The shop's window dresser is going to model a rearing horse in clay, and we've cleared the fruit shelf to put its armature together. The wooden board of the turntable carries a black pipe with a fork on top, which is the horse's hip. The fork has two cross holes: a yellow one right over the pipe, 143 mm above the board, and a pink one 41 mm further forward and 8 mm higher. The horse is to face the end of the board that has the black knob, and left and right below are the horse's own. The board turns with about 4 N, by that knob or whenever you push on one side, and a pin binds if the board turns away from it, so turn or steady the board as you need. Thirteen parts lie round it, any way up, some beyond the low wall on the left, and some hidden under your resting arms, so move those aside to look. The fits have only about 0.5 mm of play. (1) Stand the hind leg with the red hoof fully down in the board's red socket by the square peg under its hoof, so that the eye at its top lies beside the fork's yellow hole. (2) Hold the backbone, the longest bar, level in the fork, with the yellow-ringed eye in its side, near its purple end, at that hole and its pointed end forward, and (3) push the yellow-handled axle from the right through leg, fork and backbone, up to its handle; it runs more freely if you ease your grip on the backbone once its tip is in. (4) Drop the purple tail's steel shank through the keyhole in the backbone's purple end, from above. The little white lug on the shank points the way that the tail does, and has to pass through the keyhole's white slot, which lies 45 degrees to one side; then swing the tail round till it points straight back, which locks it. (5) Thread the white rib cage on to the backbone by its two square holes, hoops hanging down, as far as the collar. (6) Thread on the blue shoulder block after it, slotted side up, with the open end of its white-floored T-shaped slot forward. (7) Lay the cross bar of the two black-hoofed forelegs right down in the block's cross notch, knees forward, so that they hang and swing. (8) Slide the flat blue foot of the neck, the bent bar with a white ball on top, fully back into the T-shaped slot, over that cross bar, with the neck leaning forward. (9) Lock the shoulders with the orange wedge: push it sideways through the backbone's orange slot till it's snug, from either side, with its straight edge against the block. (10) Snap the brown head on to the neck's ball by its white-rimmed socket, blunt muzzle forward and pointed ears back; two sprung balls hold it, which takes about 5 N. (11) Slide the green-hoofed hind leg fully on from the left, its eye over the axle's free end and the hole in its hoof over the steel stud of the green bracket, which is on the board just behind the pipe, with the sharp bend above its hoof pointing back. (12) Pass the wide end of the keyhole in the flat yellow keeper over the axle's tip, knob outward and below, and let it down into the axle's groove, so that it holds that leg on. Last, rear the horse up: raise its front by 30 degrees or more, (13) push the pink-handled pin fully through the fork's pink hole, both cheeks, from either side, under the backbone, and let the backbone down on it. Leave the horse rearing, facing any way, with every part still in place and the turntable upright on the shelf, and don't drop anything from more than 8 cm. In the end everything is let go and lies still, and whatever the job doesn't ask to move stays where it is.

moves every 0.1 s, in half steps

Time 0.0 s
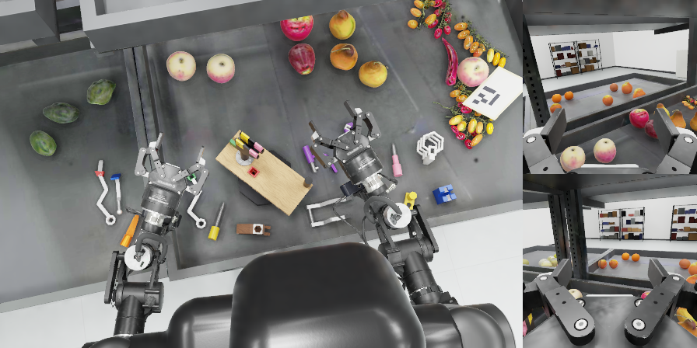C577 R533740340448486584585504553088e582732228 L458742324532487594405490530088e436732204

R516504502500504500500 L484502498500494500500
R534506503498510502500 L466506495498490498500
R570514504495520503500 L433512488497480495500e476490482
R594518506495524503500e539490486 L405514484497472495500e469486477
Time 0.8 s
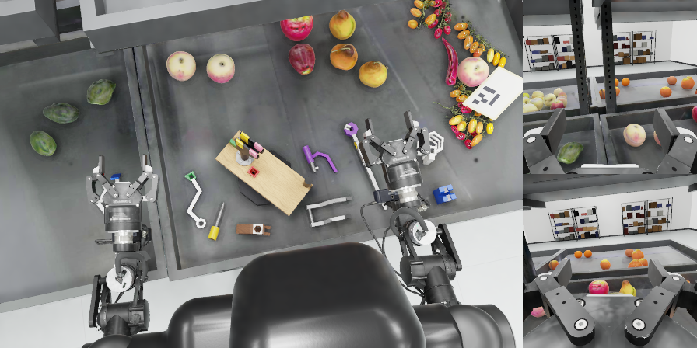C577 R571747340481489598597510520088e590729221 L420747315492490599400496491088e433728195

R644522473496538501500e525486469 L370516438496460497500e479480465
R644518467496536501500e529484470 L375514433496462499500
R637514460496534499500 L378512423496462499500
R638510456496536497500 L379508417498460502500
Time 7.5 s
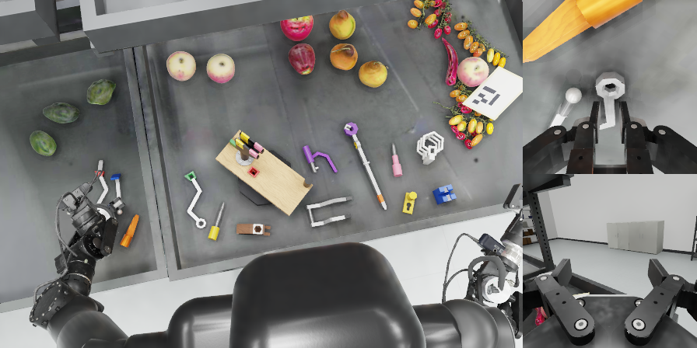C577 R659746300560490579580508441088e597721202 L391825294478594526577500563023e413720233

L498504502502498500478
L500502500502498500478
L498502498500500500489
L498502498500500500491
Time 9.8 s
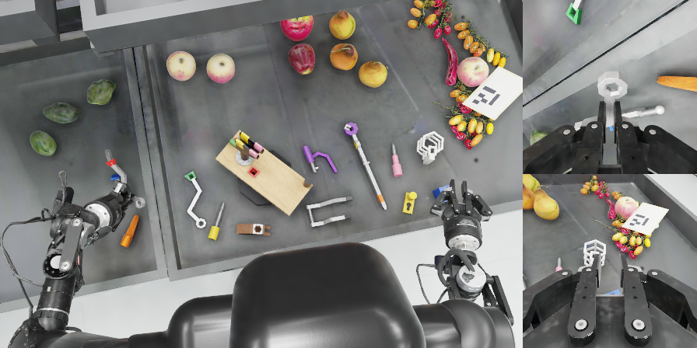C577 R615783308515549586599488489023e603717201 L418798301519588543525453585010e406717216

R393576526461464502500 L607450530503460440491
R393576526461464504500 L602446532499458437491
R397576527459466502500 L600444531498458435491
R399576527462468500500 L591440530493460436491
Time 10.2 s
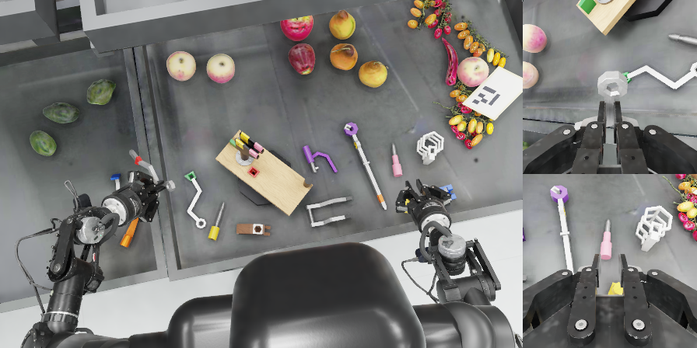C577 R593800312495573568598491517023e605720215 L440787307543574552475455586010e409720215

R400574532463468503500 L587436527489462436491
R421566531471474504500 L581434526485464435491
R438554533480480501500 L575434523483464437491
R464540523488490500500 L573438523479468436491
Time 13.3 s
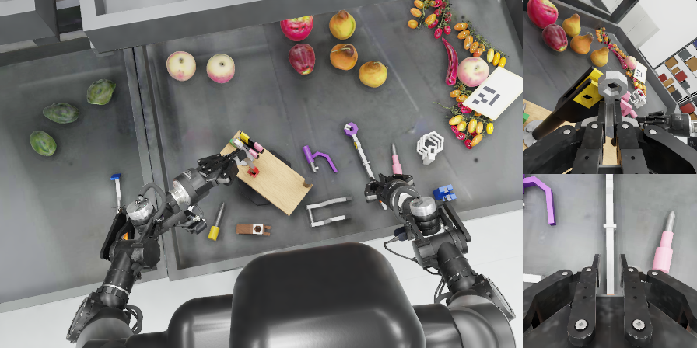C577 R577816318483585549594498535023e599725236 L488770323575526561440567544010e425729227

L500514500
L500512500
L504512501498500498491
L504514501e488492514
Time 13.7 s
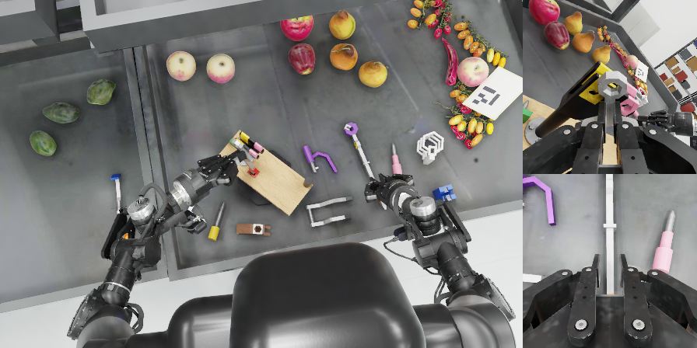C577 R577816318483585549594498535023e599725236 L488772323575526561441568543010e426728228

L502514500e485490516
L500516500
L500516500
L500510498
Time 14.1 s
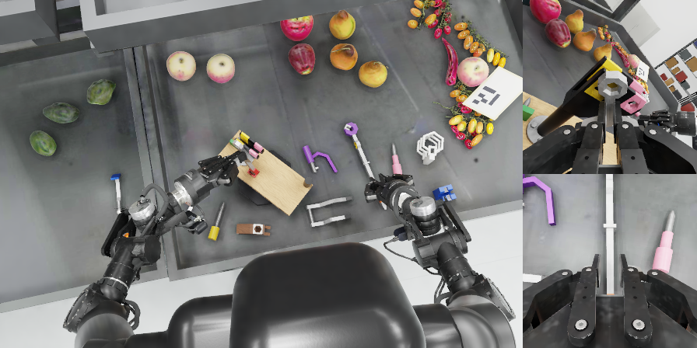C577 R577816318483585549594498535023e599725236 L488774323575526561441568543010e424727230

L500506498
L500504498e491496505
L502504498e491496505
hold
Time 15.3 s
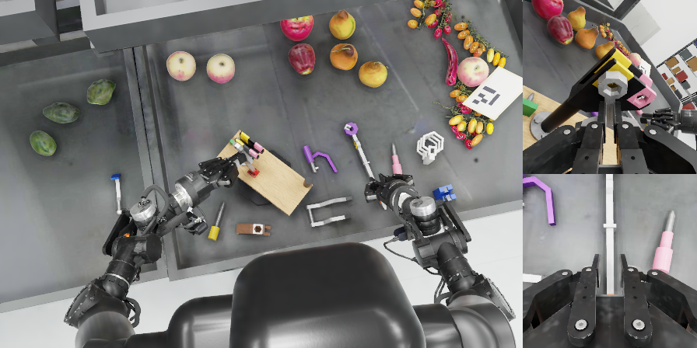C577 R577816318483585549594498535023e599725236 L488778323574526561441569543010e425727232

L500510502e492492513
L500508500
hold
hold
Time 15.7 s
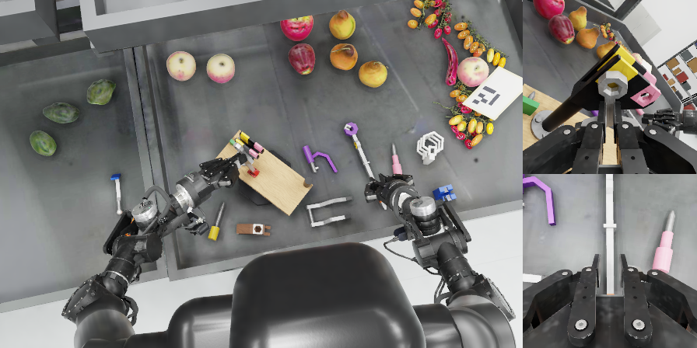C577 R577816318483585549594498535023e599725236 L488779323574526562441568543010e424726234

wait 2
R499506504 L498502500500500500514
R499512508 L498502500500500500510
R498522514498500500500 L500500500500500500507
R497530518
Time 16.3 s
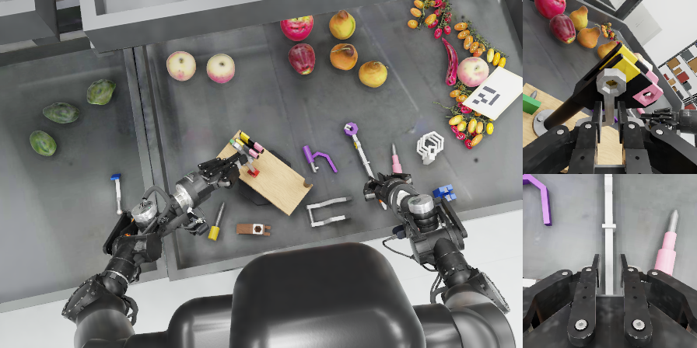C577 R576820320483586549594498535023e597726240 L488779323574526562441568543019e424726234

R497530518
R496528516 Le491492509
R496518512 Le488492510
R497508508
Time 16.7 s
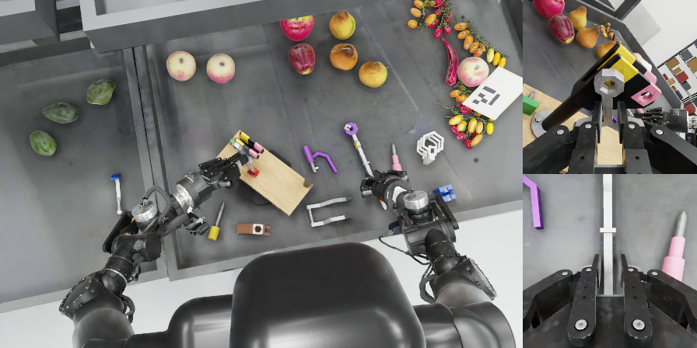C577 R576824322483586549594498535023e592727245 L488779323574526562441568543019e423725235

R499504504500500498477
R500502502500500498477
R500500500500500500489
R502500500500500500491
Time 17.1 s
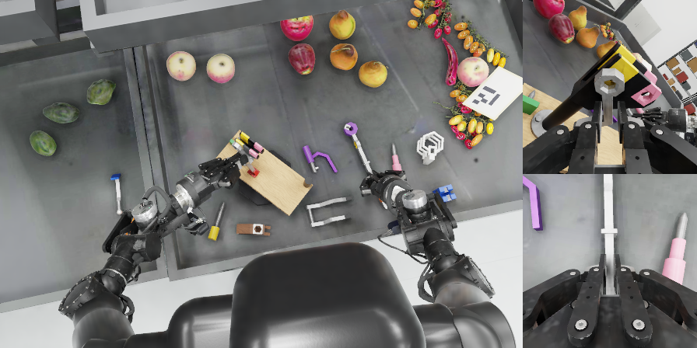C577 R575825323484586549594498535010e592727246 L488779323574526562441568543019e423725235

R502500500500500500491
R502500500500500500491
hold
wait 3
R502494498 L495498495
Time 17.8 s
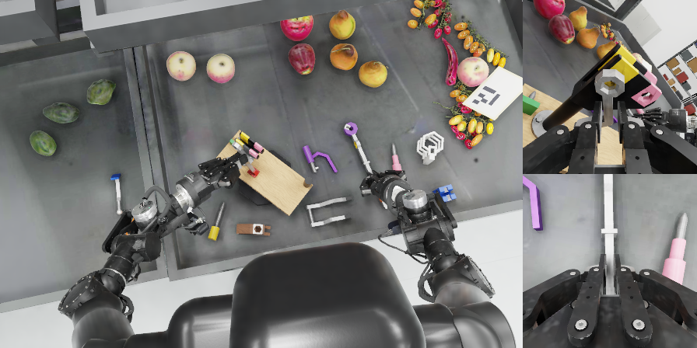C577 R576824323484586549593498536010e592726246 L488779323574526562441568543019e422725235

R503490496 L489496490
R501478496 L477500478498500502500
R501468496 L468500469497500504500
R501462496 L461516448491498517500
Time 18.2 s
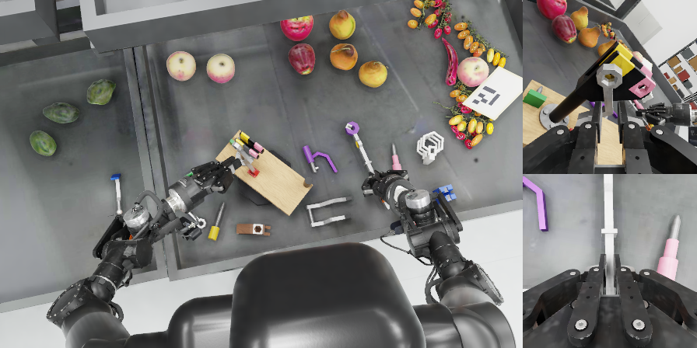C577 R576820322484586548593498536010e595726242 L483778319573529562438566542019e417723230

R501464494 L458532429488498528500
R501472496 L461554407481500544515
R503482496 L463572395478500555515
R502490498 L470576388477502559509
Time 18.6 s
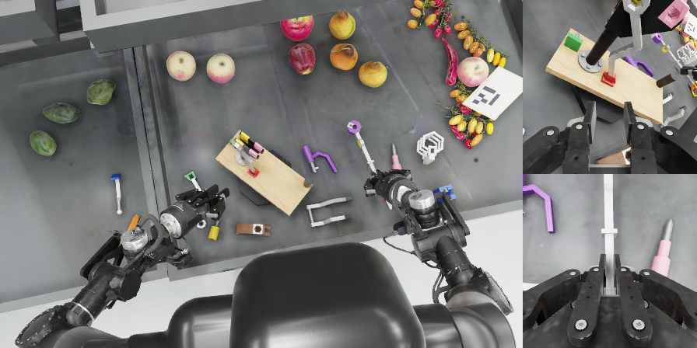C577 R576815321484586549593498536010e599725239 L474790301556560557417545533032e409719219

L470580386475500561500
L474580393475500559500
L477580397475500557500
L487568423481500544500
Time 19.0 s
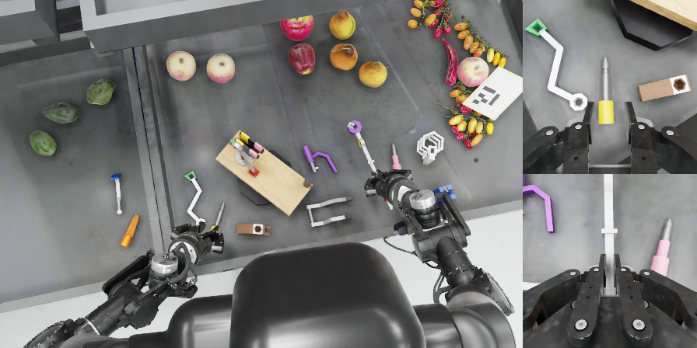C577 R576815321484586549593498536010e599725239 L466807281522587545404511527033e411721214

L496560443485500532500
L496544471491500519500
L506530487495502507500
L502516498
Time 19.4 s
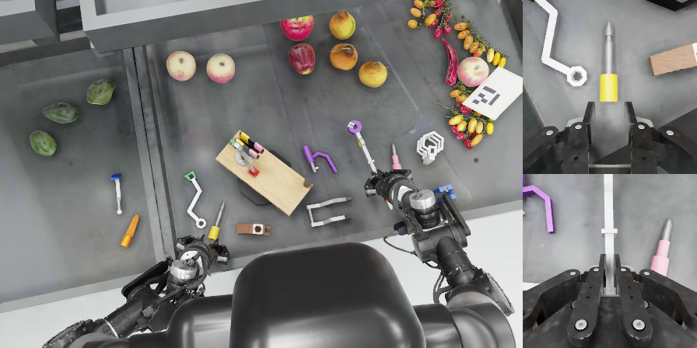C577 R576815321484586549593498535010e599725239 L466815275511591539404500527033e417725215

L502504500
hold
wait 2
L502508502
L501514506
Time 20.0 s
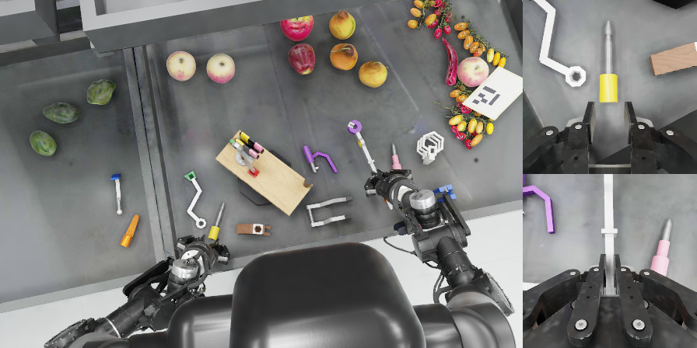C577 R576815321484586549593498535010e599725239 L466816276511591539404500527033e418726215

L504522513
L506530517
L506532517
L504530517e525512506
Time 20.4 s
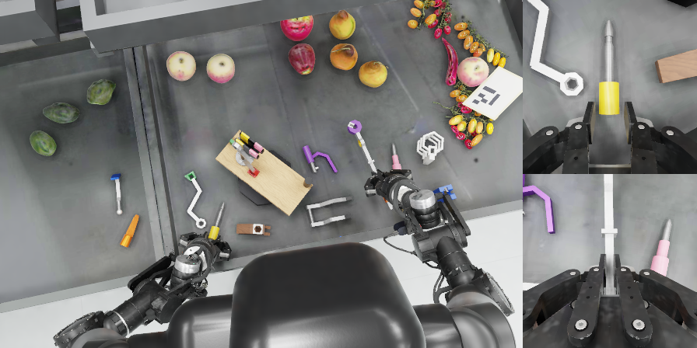C577 R576815321484586549593498535010e599725239 L466822279511591539404500528033e421727218

L504520511e520510499
L502512502
L502506498500498500467
L502502500502498500467
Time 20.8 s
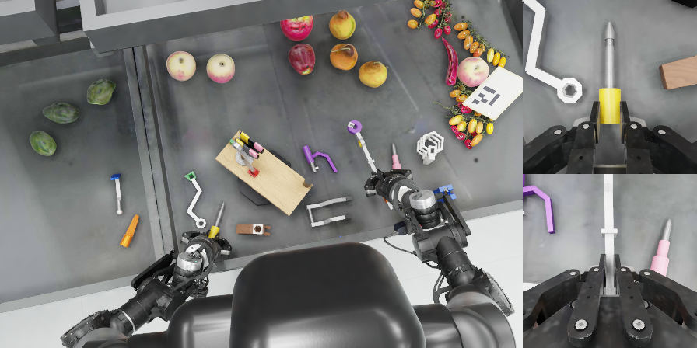C577 R576815321484586549593498535010e599725239 L467824280511591540404500527022e423729218

L502500498500498500479
L500502498500500500479
L502500498500500498479
hold
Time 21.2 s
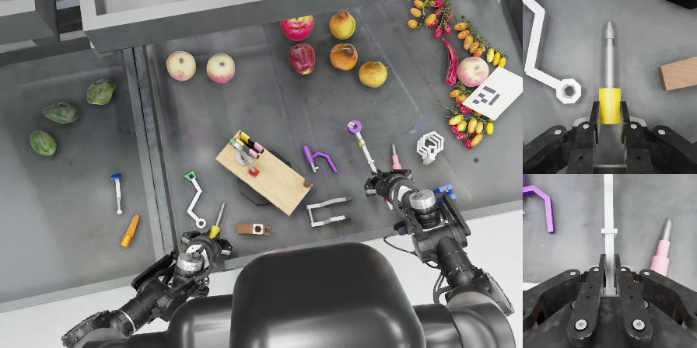C577 R576815321484586549593498535010e599725239 L467824280511591540404500527022e423729218

hold
hold
hold
R489490506500498500491 L498492498
R478478511500496500491 L498482498
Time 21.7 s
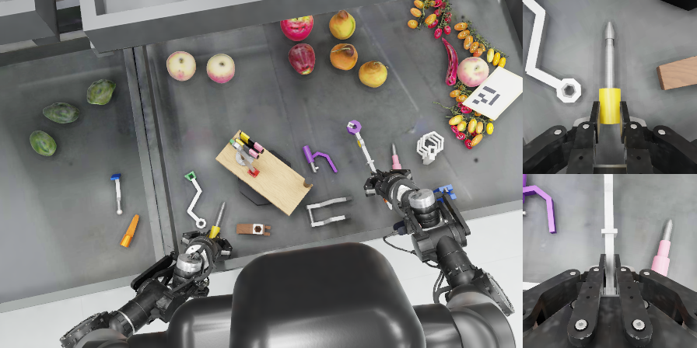C577 R575814321483586548593498536010e599725239 L467823280512591540404500527022e422728218

R453452519500490500491 L498462500500502500490
R436434523500486500491 L497444504500504500490
R410416523502480502491 L497418520502512498490
R398408517502478502491 L497400534504518499490
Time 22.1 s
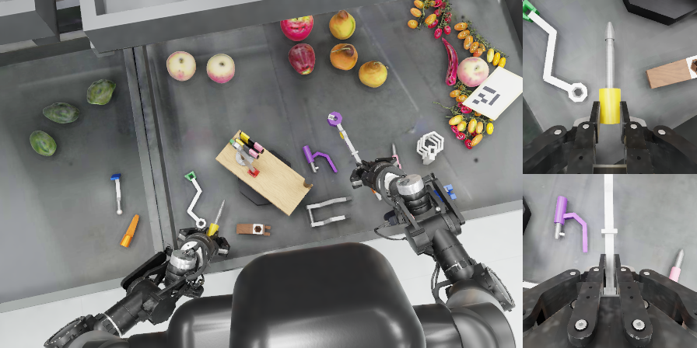C577 R560800324478587545589499545010e600723244 L467810281514591539406501533022e416724218

R387404509502476502491 L497382560506524499490
R394406504503472496491 L499372575509530497490
R394406502503470496491 L499372585511530496490
R393404502505472497491 L496380582510530500490
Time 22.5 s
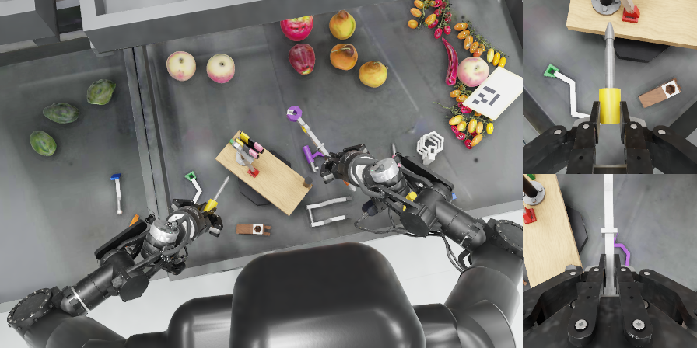C577 R538782323470587539580501560010e605709263 L467786294526589538414503551022e405713230

R391406500504472499491 L499404573510526501490
R387406497502472500491e455416596 L503426563508520501490
R392418490502474498491e445426581 L506460539504510501490
R397428485506474499491 L502480529
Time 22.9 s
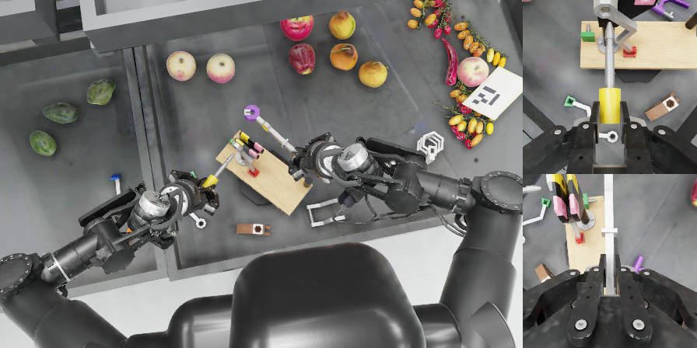C577 R516765321464587533568500573010e597695279 L468773304530587539420500560022e400700243

R419456476504480501491 L503496509e498472526
R441478475502486500491e461470529 L503498505e496468526
R468498483500492500491e477470521 L495498505
R484502496 L497498504
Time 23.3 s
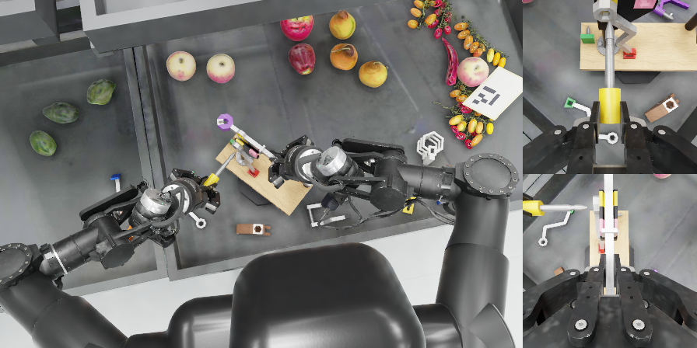C577 R506761316461587531562500579010e590690285 L469773305530587539420500560022e400697247

R496504499
Le499484510
Le499484510
L497498504
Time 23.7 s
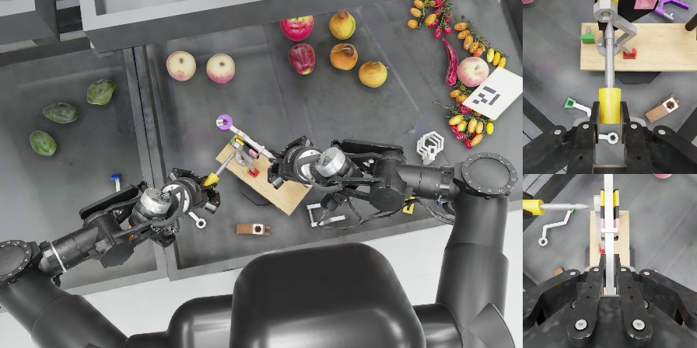C577 R506762316461587531562500579010e589689285 L469773305530587539420500560022e400695248

hold
hold
hold
hold
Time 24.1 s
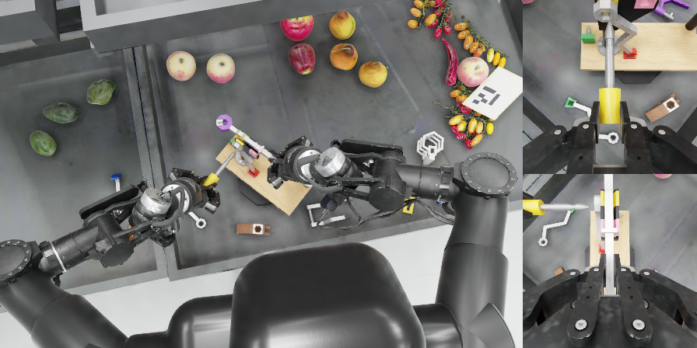C577 R506762316461587531562500579010e589690285 L469773305530587539420500560022e400695248

hold
hold
hold
R502502500
R502504500
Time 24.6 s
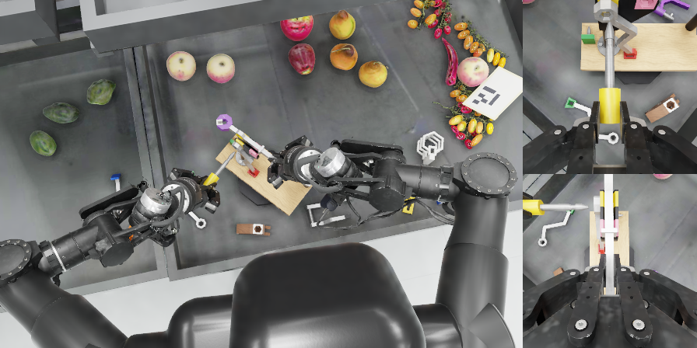C577 R506762316461587531562500579010e589689285 L469773305530587539420500560022e400695248

R502510498500500498491e495480509
R505516497e492476511
R504522499
R502528498502500500491
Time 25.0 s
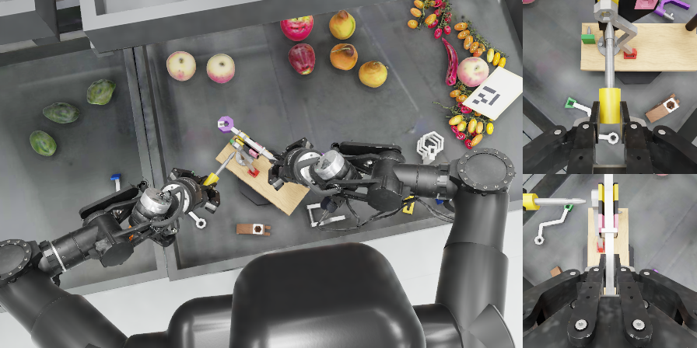C577 R506765316461587532562498579010e588687286 L469773305530587539420500560022e400695248

R500532498
R501534496e482488509
R502530498e480480513
R502524500
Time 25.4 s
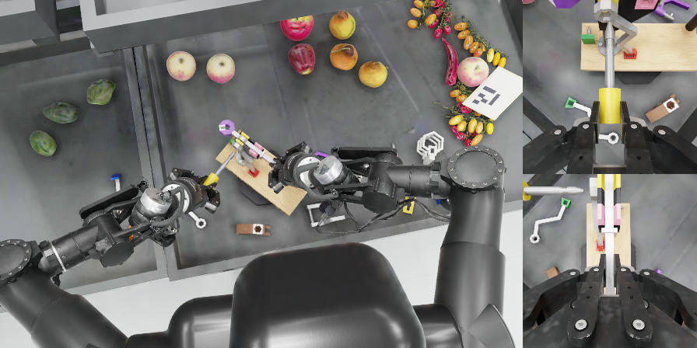C577 R506771316461586532562499579010e586686287 L469773305530587539420500560022e400695248

R502518500
R502512498
R502506498e491492505
Re491490505
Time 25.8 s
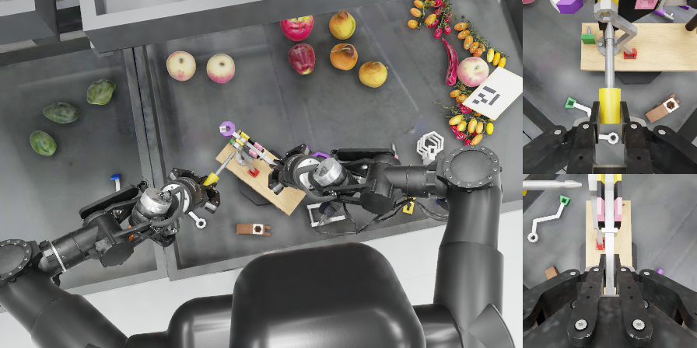C577 R507774316461586532562499579010e585686287 L469773305530587539420500560022e400695248

hold
hold
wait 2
L500500502
L503500509
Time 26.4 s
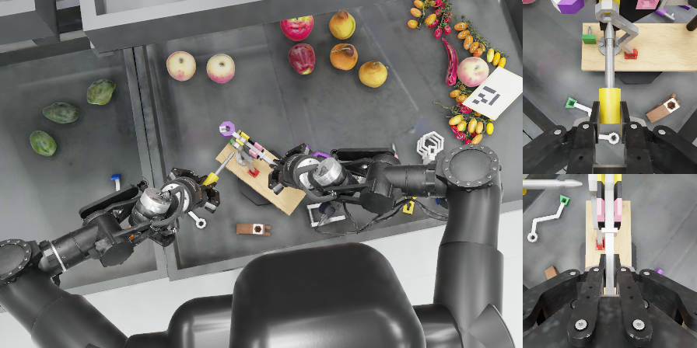C577 R507773316461586532562498579010e584686288 L468773305529587539420500560022e401694249

L506500511e506474527
L512500514e511470536
L513498522
L519498521
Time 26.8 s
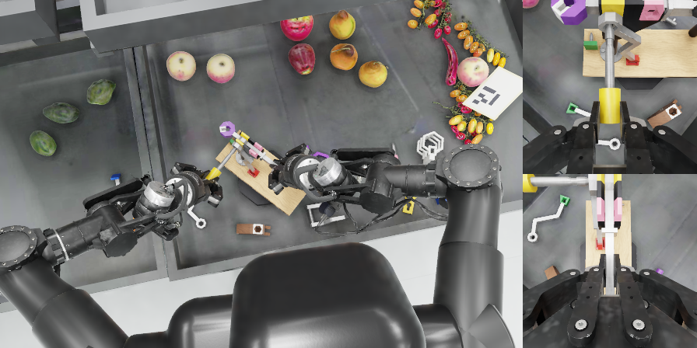C577 R507774316461586532562499579010e584686288 L470773309529587539420500560022e403691254

L520500517
L516500517e518480529
L516498517e518472531
L510498514
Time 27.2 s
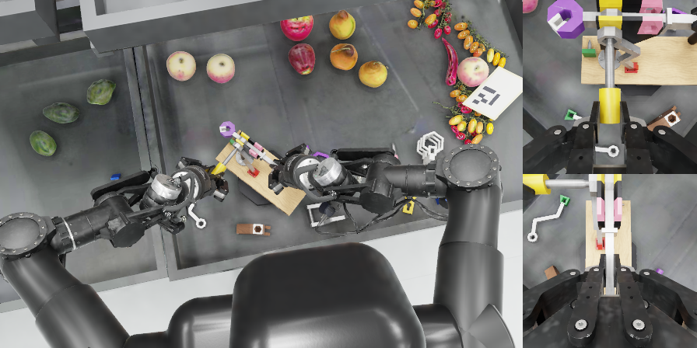C577 R507774316461587532562499579010e584686288 L473773311529587539420501560022e405689258

L509498509
L505498505
Le503490507
Le503490507
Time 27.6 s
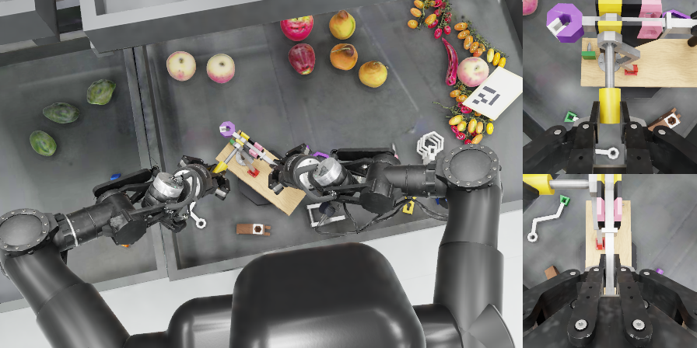C577 R507774316461586532562499579010e584686288 L474773312529587539420500560022e406688260

hold
hold
hold
R500500500500500500514
R500500500500500500513
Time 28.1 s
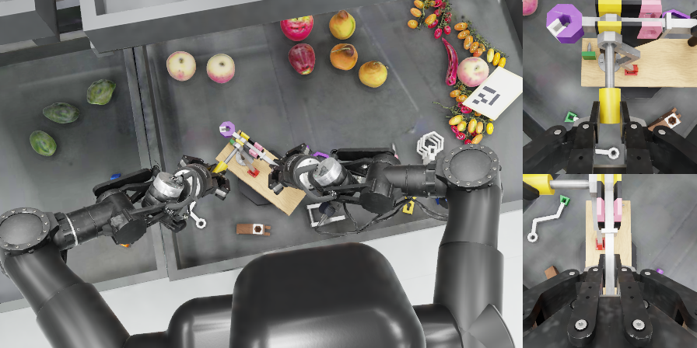C577 R507773316461586532562499579016e584686288 L474773312529587539420500560022e407687260

R500500500500500498510
hold
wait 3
L502500502
L503500505
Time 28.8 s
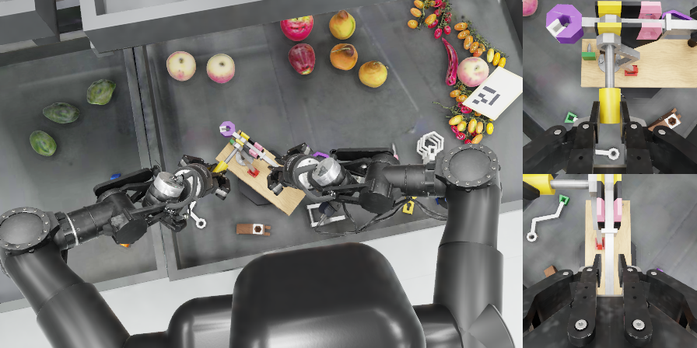C577 R507773316462587532562498579022e584686288 L474773313529587539420500560022e407687260

L507500509
L510500514e513486518
L510500514e517482521
Re493486505 L510500514
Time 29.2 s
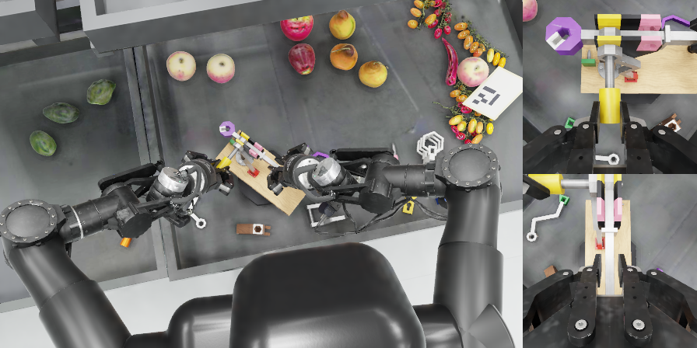C577 R507774316462587532562498579022e584686288 L476773315530587539420500560022e409686263

Re491484507 L507502509
L505502507
hold
Le503490507
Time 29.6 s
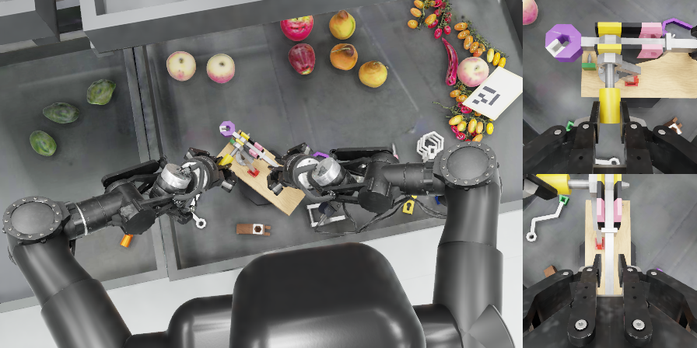C577 R507773316462587532562498579022e583684288 L477773317530587539420500560022e411685264

Le501490504
hold
hold
hold
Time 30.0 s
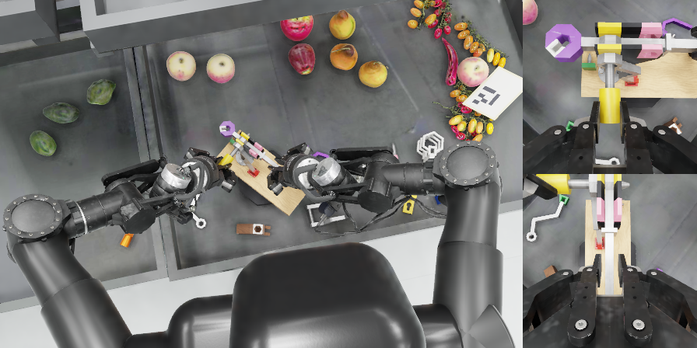C577 R507773316462587532562498579022e583684289 L477773317530587539420500560022e411684265

hold
L500502500
L502502502
L505502507
L507500509500502500490
L510500514e516488515
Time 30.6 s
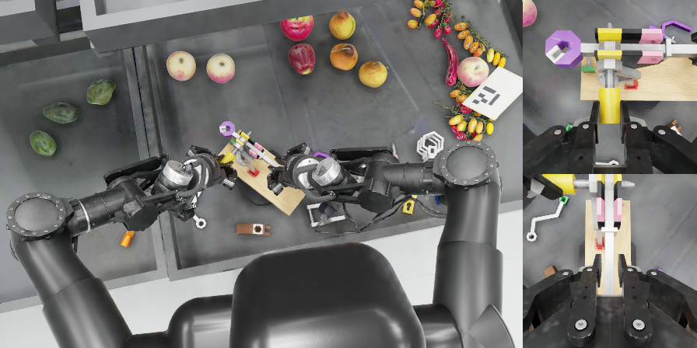C577 R507773316462587532562498579022e583684289 L478773318530587539420501561022e413684266

L514500516e521488519
L512500516
L512500514
L509500509
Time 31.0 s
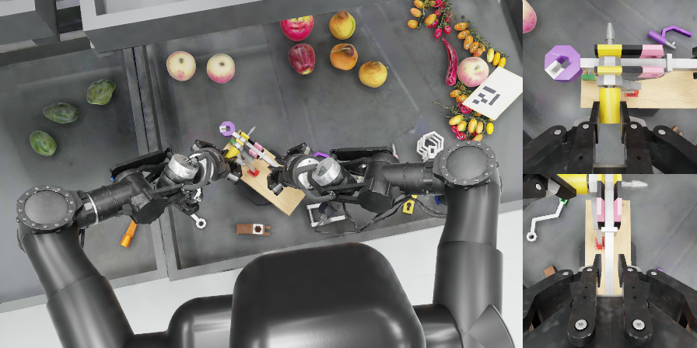C577 R507773316462587532562498579022e583684289 L481773321530587539421500561022e416683269

L505500505
hold
Le505492505
Le505492505
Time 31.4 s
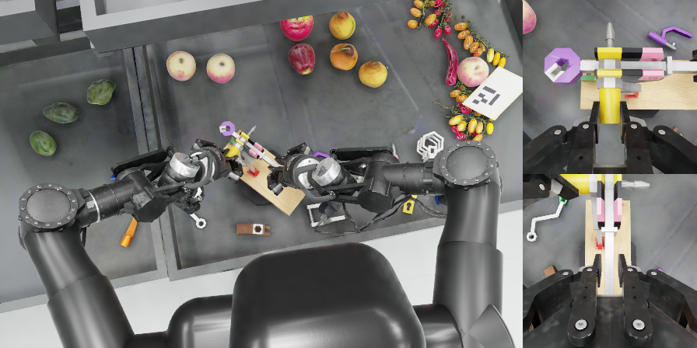C577 R507773316462587532562498579022e583684289 L481773322530587539421500561022e417683269

hold
hold
hold
L502500500500500500514
L502500500500500500509
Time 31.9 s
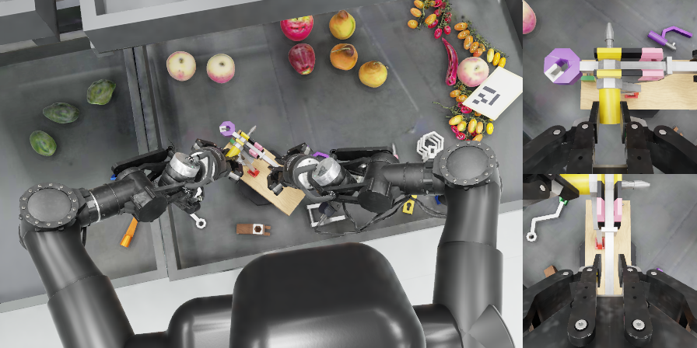C577 R507773316462587532562498579022e583684289 L481773322530587539421500561027e417683269

L502500500500500500507
L496502499
hold
hold
